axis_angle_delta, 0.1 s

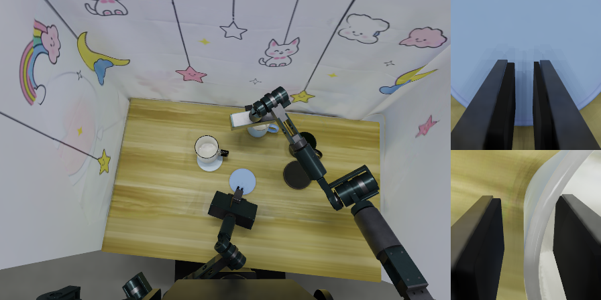R 585 -67 71, 17 3 -98, 18 -98 0, 20. L 340 -28 20, 62 -22 -75, -34 -94 -1, 7. Camera 224 25 1170, 23 0 -97, -1 -100 0

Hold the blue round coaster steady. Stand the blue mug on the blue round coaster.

right position: 0.0 0.0 -0.2; rotation: -0.49 0.87 -0.05 0.1; gripper: 0.0
left position: 0.0 0.0 0.0; gripper: 0.7
